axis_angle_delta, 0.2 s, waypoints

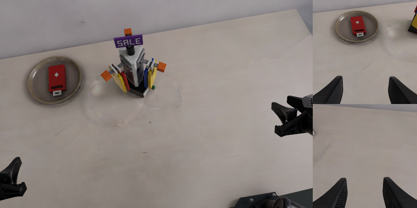R 259 -346 238, 78 15 -61, 17 -98 -2, 40. L 260 336 242, 77 -17 -62, -22 -97 -1, 53. Camera 116 11 764, 37 -8 -92, -21 -98 0

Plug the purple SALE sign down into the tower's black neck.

right position: 0.0 0.0 0.0; gripper: 4.1
left position: -0.3 -0.5 -0.1; rotation: -0.84 0.02 -0.54 1.3; gripper: 5.4
